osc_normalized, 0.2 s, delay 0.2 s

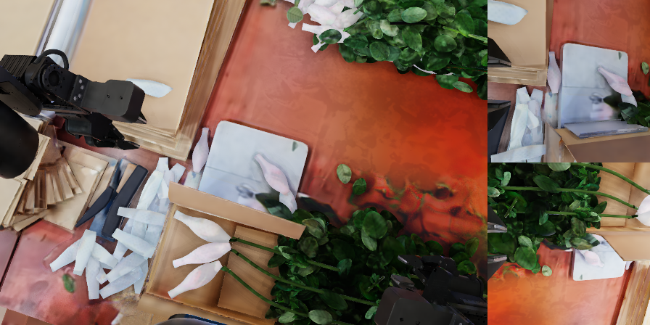R 259 -203 213, 33 37 -87, 94 -4 34, 24. L 362 252 138, 2 -47 -88, -100 -3 0, 35. Camera 191 16 1002, 19 5 -98, 27 -96 0

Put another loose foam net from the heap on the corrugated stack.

[0.000, 0.000, 0.000, 0.000, 0.000, 0.000, 0.56, -0.158, -0.021, -0.053, 0.019, 0.008, 0.011, 0.33]
